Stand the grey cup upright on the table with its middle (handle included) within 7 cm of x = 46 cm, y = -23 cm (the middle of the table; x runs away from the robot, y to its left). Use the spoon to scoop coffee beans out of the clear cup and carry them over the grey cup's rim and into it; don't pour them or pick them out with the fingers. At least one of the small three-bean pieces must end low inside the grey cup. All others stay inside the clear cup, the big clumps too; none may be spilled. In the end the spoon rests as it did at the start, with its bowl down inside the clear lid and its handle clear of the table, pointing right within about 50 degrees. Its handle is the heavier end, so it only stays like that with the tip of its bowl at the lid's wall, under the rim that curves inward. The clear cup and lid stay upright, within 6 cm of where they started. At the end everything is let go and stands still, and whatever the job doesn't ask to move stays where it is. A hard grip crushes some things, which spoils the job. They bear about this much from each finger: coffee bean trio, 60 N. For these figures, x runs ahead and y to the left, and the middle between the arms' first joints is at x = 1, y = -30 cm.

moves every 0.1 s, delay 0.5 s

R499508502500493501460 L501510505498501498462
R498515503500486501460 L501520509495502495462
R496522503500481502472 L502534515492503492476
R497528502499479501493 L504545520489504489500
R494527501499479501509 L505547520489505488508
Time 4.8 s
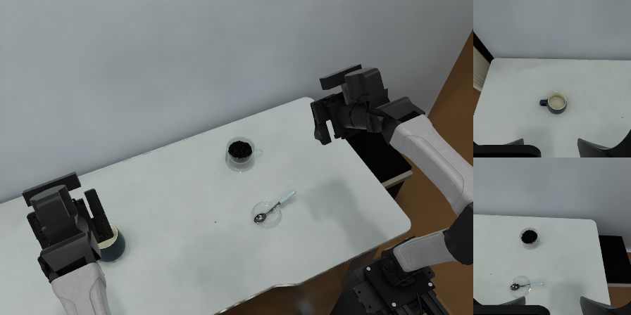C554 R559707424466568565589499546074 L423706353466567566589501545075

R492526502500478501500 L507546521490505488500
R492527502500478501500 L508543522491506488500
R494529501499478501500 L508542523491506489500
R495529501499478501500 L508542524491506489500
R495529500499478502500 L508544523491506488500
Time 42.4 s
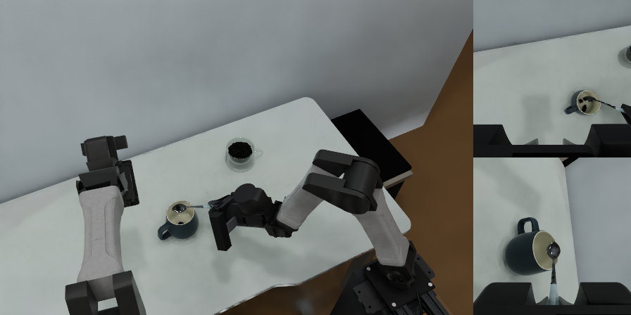C554 R484765405416544532479420556012 L437725383487583554597499524034

R502503500
R502502500
hold
hold
hold
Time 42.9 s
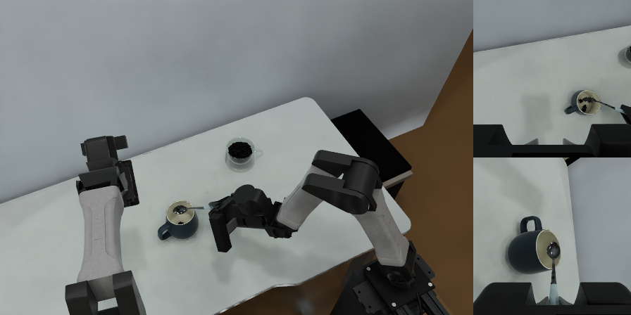C554 R485766405417546531477420556012 L437725383487583554597499524034

hold
hold
R498489501501500502490
R496479502502500505490
R493465503503500508490
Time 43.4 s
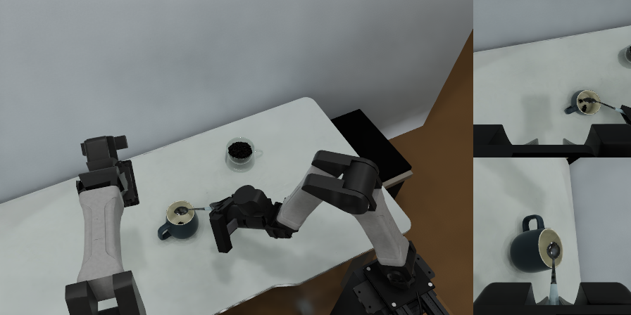C554 R485767405417547531477421557012 L437725383487583554597499524034

R491450504504500511490
R504448507499500510490
R520455508493500507490
R525471506490500503490
R533488507486500499490
R536500502482499496490
R538504499481498495490
R539502500480498495490
R539500499480498496490
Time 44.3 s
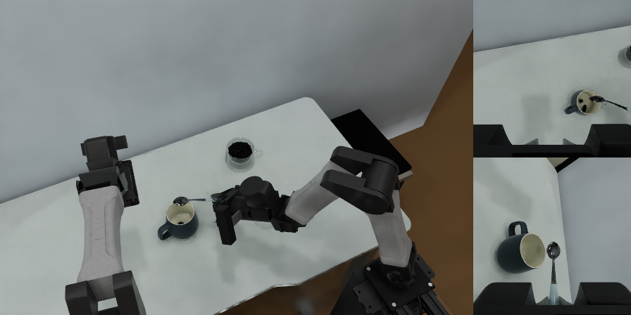C554 R488755406415541532482420557012 L437725383487583554597499524034

R537500497480497496490
R539502496480497496490
R540503495479497496490
R538502495480496496490
R538499497481496496490
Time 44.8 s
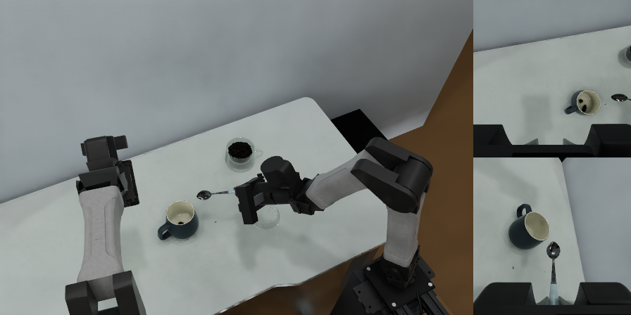C554 R503755411419552526480433571012 L437725383487583554597499524034

R536496499482495497490
R532492501484495498490
R532494502484495499490
R533498501483495498490
R530503499483495498490
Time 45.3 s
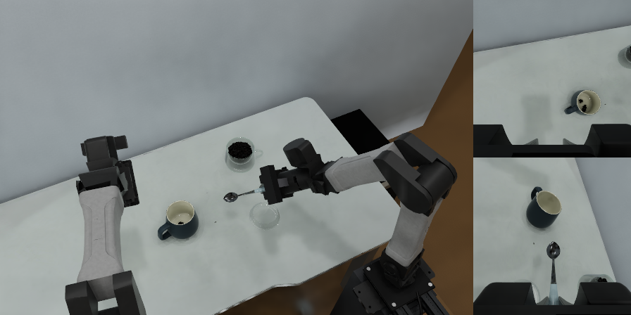C554 R521759413424564513477455586012 L437725383487583554597499524034

R524514496483497498490
R515519493484497499490
R509519495486498500490
R505513500490499502490
R501507505494500503490
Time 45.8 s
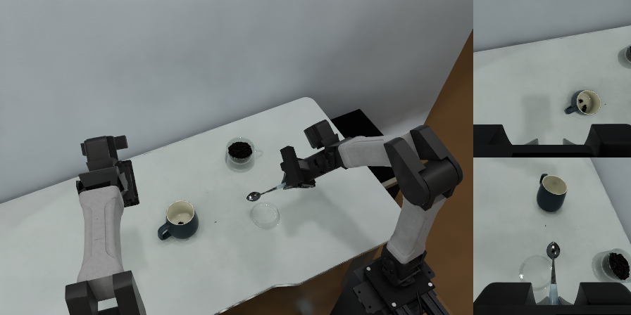C554 R537760417428569500476475594012 L437725383487583554597499524034

R498503507497500504490
R496503508498500504490
R496502508498500504490
R496501509499500503490
R496500509499501503490
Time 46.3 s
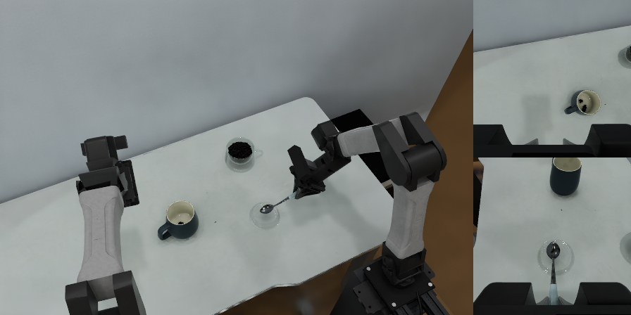C554 R544770415432572485475497597012 L437725383487583554597499524034

R496500509499501504490
R496500509500501504490
R496498509500501504490
R495495509502500504490
R495493510502500504490
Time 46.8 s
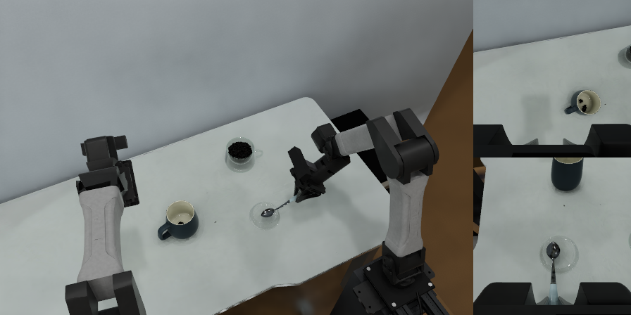C554 R545774415432571481475502597012 L437725383487583554597499524034

R495492510502500504490
R495492510502500504490
R495493509502501504490
R496495507502501503490
R497497504
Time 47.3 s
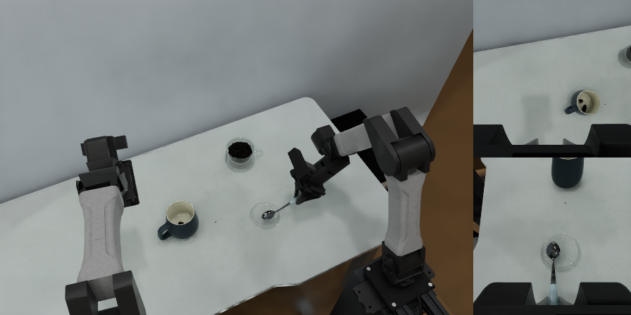C554 R545776414432571479476505597012 L437725383487583554597499524034

R498497504
R498498504
R499498503
R499499503
hold
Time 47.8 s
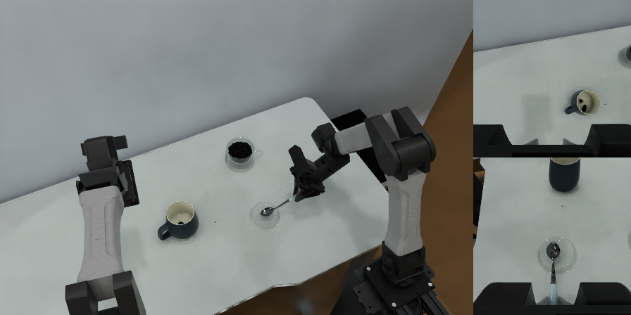C554 R545775416431569480476503597012 L437725383487583554597499524034

hold
hold
hold
hold
R500506501499500499490
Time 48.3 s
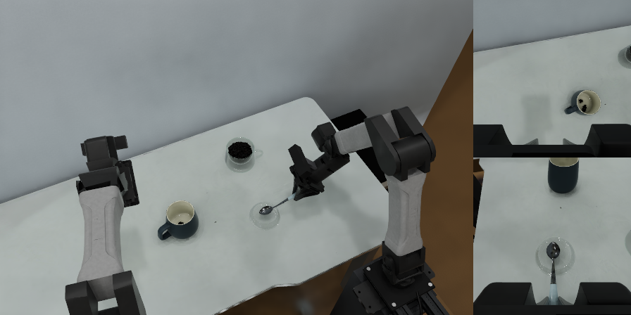C554 R544775417430569481476502597012 L437725383487583554597499524034

R499514502499499498490
R498520502499499499490
R497525499498499500490
R496523496497499504490
R493519495497499507490
R492516495497499509490
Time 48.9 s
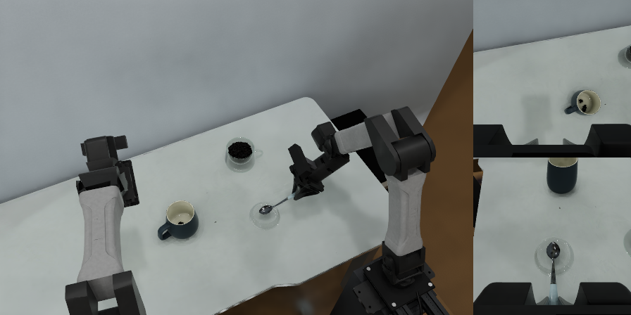C554 R544775418430569482476502597012 L437725383487583554597499524034

R492513495497500509490
R494512494497499509490
R494509493498499506490
R494508491498499504490
R493506491498499503490
